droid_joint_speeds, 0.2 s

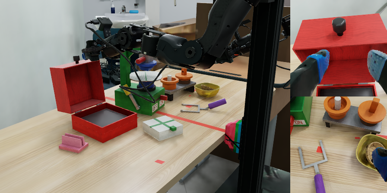R joints -44 48 -12 121 36 -22 -2, 226 -183 187, 85 13 -50, 14 -99 -1, 94. L joints -26 -18 10 72 -15 -4 28, 486 188 232, 92 -8 -39, -12 -99 -10, 44. Camera -266 912 470, 56 -75 -34, -80 -60 -1

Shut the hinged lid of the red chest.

[0.00, 0.00, 0.00, 0.00, 0.00, 0.00, 0.00, 0.00, -0.20, 0.03, -0.07, -0.23, -0.11, -0.06, 0.05, 0.52]
